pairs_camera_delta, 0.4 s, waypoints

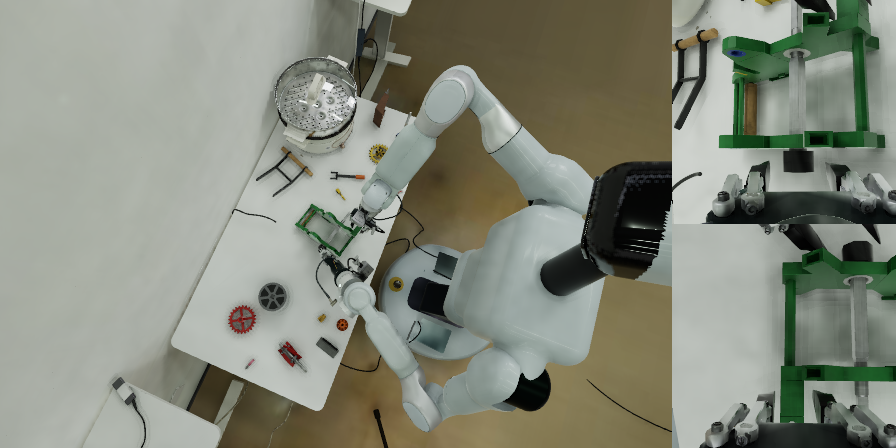R 77 21 1315, -17 40 90, -79 -61 12, 35. L -45 99 1286, -38 -41 83, 58 59 56, 49. Camera 1336, 0 -23 -97

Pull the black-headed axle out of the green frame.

R: position x=+1 y=+3 z=+8 rotation rx=+0.0 ry=+0.1 rz=-0.1 grip=+1 | L: position x=-5 y=-6 z=+13 rotation rx=+0.0 ry=+0.1 rz=+0.0 grip=+1
